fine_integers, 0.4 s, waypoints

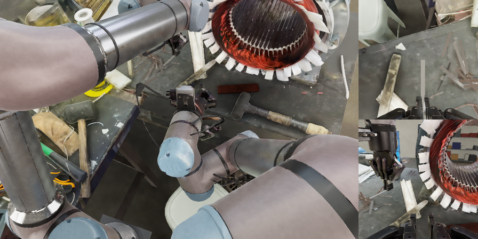R 498 201 134, 90 16 -41, 17 -98 0, 20. L 659 333 101, -1 0 -100, 37 93 0, 5. Camera 74 6 758, 42 29 -86, 32 -93 -16
49804,20050,13382,-25476,-2264,-16572,2034,65865,33258,10068,-5923,-30766,22,512

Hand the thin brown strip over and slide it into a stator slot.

49816,20038,13380,-25475,-2270,-16568,2009,60139,22660,13230,2324,-31284,2,0
